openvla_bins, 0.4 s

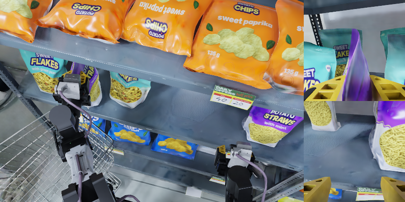R 260 157 979, 16 -64 75, 99 13 -10, 56. L -229 -80 935, 4 -92 38, 100 7 5, 24. Camera 1059, 0 -45 -89

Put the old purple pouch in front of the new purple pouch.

145 136 115 123 125 126 160 128 128 128 128 128 128 0
